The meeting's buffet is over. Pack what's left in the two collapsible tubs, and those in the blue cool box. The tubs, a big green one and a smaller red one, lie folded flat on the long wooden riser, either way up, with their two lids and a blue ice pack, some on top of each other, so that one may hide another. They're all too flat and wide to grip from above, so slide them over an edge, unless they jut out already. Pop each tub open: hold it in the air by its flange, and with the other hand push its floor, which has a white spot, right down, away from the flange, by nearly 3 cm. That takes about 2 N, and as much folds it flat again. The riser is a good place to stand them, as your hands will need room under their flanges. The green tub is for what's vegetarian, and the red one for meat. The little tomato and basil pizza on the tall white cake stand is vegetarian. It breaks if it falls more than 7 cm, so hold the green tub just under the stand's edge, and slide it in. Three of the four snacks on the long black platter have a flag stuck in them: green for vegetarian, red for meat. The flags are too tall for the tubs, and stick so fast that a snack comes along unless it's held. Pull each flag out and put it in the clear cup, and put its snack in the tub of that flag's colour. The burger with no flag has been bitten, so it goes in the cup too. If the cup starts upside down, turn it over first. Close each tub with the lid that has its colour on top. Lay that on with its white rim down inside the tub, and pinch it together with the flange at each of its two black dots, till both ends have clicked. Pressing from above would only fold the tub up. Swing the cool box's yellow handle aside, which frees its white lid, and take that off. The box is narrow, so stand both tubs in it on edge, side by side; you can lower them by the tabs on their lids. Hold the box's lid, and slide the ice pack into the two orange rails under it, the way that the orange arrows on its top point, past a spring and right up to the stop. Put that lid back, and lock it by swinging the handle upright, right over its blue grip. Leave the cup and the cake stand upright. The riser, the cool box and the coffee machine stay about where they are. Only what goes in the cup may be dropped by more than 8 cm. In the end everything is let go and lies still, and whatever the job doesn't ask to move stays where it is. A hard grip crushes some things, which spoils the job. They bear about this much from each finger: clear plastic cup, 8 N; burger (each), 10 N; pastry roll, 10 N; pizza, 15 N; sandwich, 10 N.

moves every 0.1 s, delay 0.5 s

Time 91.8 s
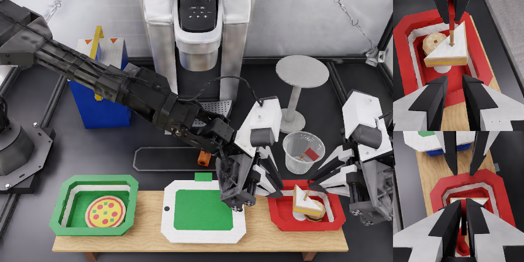C548 R545616328432572514523502597004 L532624329575562477472498404014

R498507503
R498503503
R499502503
R499501503
R499501503 L506505499
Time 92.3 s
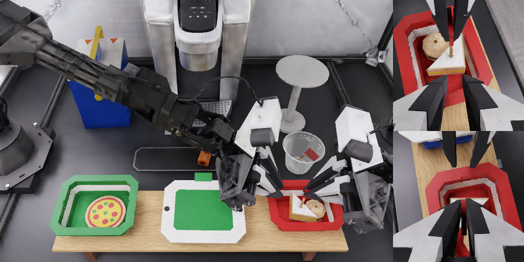C548 R544623328432572514522502598004 L532624329575562477472498404014

R499501503 L511510499
R499501502 L518517498
R499500502 L524524498501499500500
R499496501 L524523499
R500492500 L522519499
R500487499 L517515499
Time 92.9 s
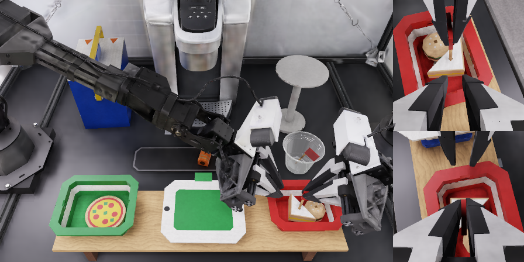C548 R544624329432572514522502598004 L533624329575562477472498404014

R500483498 L515513499
R499480498 L510509500
R498479497 L507506501
R497478497 L505507501
R496478497498500503496 L504508501
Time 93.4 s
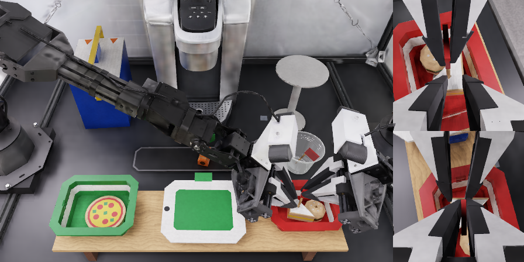C548 R544624330432572515523501597004 L540631328576561478472499404014

R496481498498500503496 L503510501
R495484497498499503496 L503510502
R494485497498499503496 L502510501
R494485497498499504496 L501508501
R493485498498500504496 L501508501
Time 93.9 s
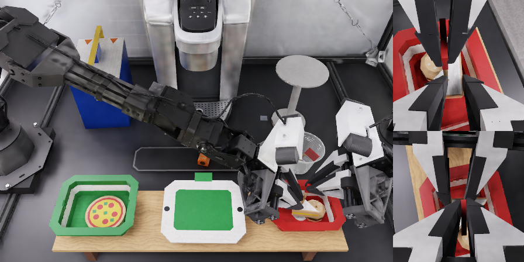C548 R545620330434573516524500597004 L542631328576561478473499404014

R493484497498500504496 L500509501
R493486498498500504496 L500508502
R493487498498499504496 L500508502
R493487498498499504496 L500508502
R494488498498499503496 L500509502
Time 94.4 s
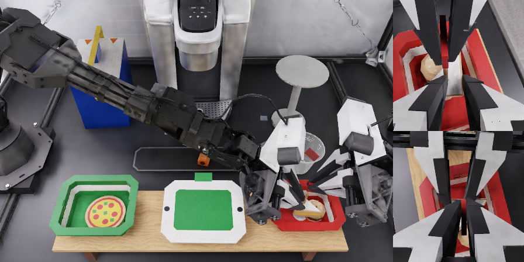C548 R546620330435574516524500597004 L543631328577560478473499404014

R494489499499499503496 L500509502
R495491500 L499511503
R496493500 L499512504501499503500
R497495500 L498514504501499503500
R498497501 L498516504501499504500
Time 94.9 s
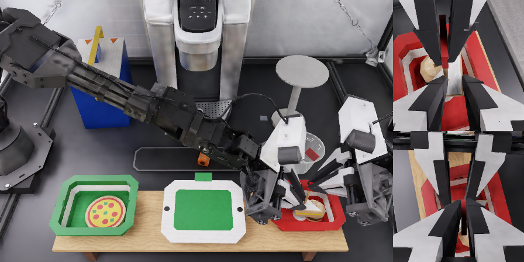C548 R546619330434574515524501597004 L543631327577560477473499404014

L498516505501499504500
L498516506501499504500
L498516505501499504500
L498516505501499504500
L498517506501499504500
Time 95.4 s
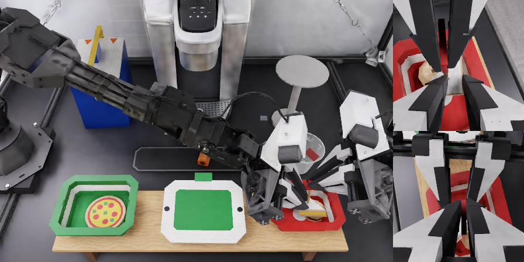C548 R545616329433573514523502597004 L544629326578559477472499404014

L498517505501499503500
L498517506501499504500
R501496501500501500496 L493512506501499504500
R501491503 L489508508501499504500
R504493517500506500496 L479498510501499504500
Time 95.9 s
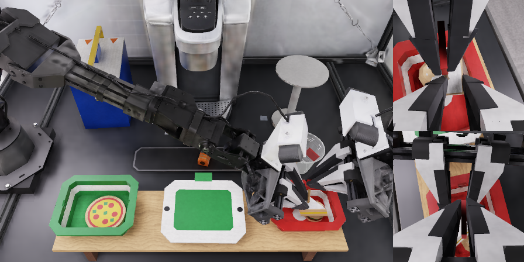C548 R544616329432572514523502597004 L544629326578559477472499404014

R508499529500509499496 L472492512501499504500
R515506546500514498496 L472495508501499504500
R521515559501518496496 L477494504501500503500
R525524567502522494496 L486488499
R528529570502523493496 L492488497
R531542565501528493496 L495491497
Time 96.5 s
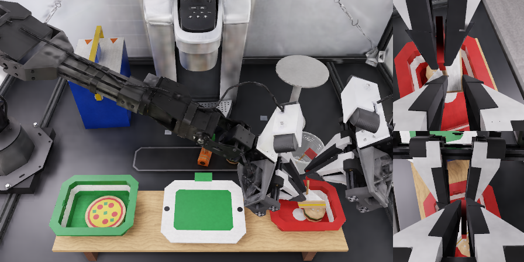C548 R543611333431570516526504596004 L541625329578559478473499404014

R535553560501532492496 L495493496
R535561546501531492496 L496493496
R534564536502529492496 L496492496
R528565522502520491496 L497494497
R523563513503511491496 L498496499
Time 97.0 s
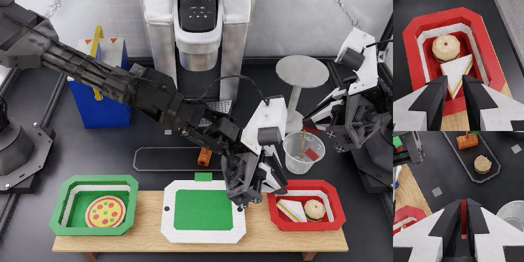C548 R547609356434568532550507586004 L535625332576562480475499403014

R519554507502505491496
R517544504502502491496
R517532504502502491496
R517524504503502492496
R518519505503502492496
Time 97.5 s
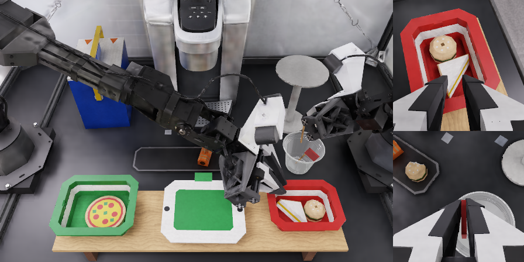C548 R555628375454569555583511555004 L534624331576562479474499404014

R518518505502501492496
R518518505502501492496
R519517505502502492496
R514513503502502494496
R509508501501501497496
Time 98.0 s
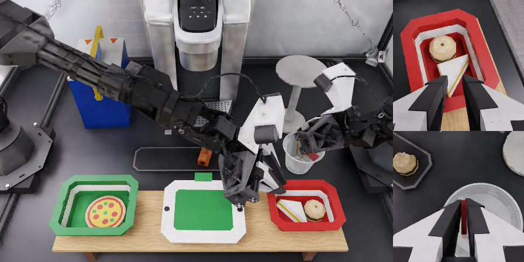C548 R555637375456570556584510554004 L534623331576562479474499404014

R505505500
R502502500
hold
hold
hold
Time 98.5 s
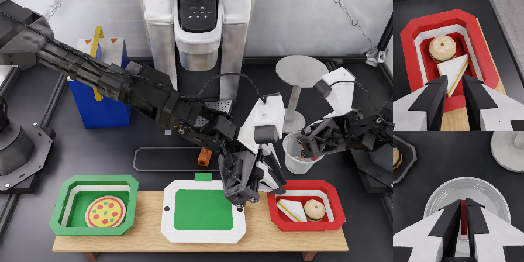C548 R558640376460571558585505553004 L534623331576562479474499403014

R501500500500500500522
R500500500500500500522
R500500500500500500517
hold
hold
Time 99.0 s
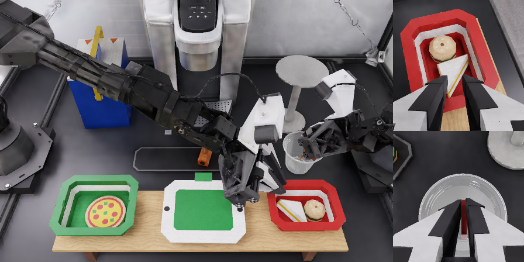C548 R560641376461572558585503553004 L534623331576562479474499403014

hold
hold
hold
hold
R500493500
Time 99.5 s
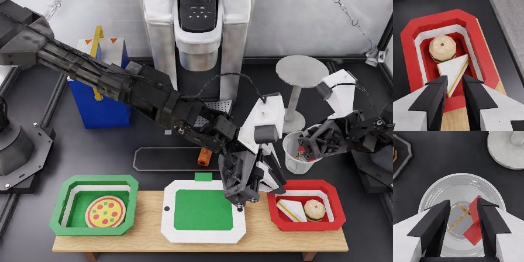C548 R560641376461572558585503553025 L534623331576562479474499403014

R499485500
R491475507500495500500
R482468515500490501500
R466463524500484503500
R453460530500480505500
R439464524502477508500
R431468517504476511500
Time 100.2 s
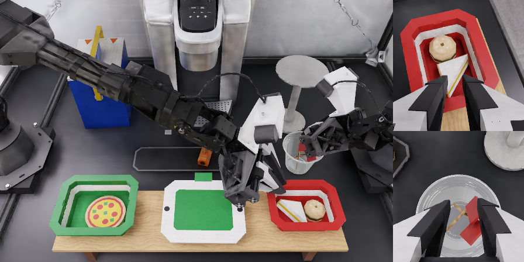C548 R560639377462572558584502554025 L534623331576562479474499403014

R426478504506473511500
R423485496507471510500
R424499489506465506500
R426510486505461502500
R441523487502460497500
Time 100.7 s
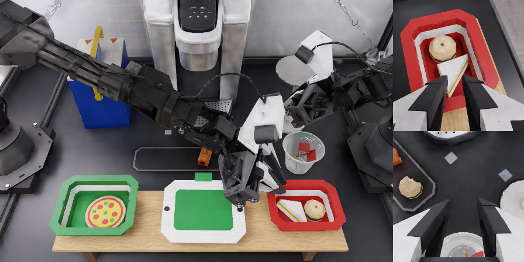C548 R544626388445569547566502575025 L534623331576562479474499403014

R454531489500461494500
R472531492498468493500
R483526496497474493500
R491516497497482495500
R494508500497489497500
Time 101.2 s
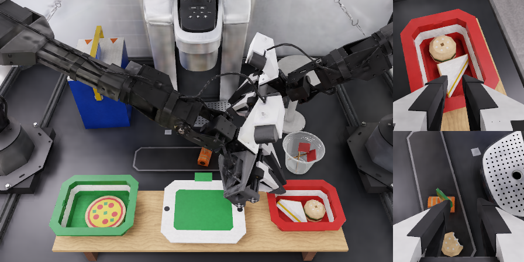C548 R513628385424562519522498598025 L534623331576562479474499403014

R495499502498495500500
R493493503
R493490504
R493490504
R493489504
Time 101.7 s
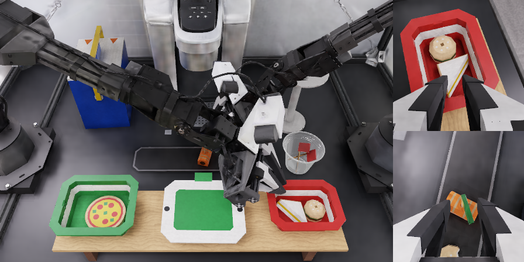C548 R505643382432572486480500598025 L534623331576562479474499403014

R493489504
R495491503
R497493502
R498495500
R499495501
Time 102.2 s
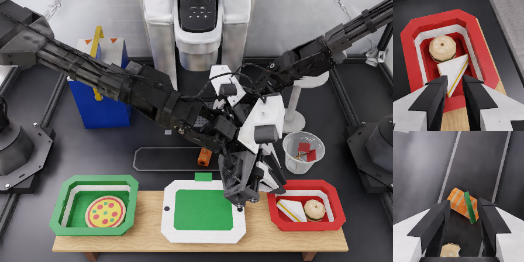C548 R505645382434573483476502597025 L534623331576562479474499403014

R499496500
hold
hold
hold
hold
